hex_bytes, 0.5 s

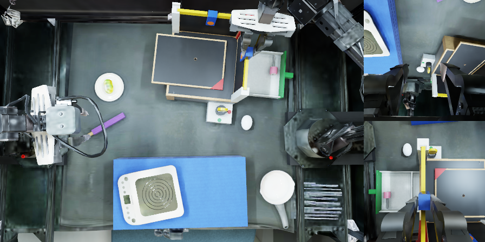R 197 630 236, -5 94 -33, -100 -2 9, 19. L -210 554 32, 50 87 5, -11 0 99, 45. Camera 848, 2 100 8, 100 -2 0

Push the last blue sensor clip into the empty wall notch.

7FA8037FD800800800FFF800800800800800800471
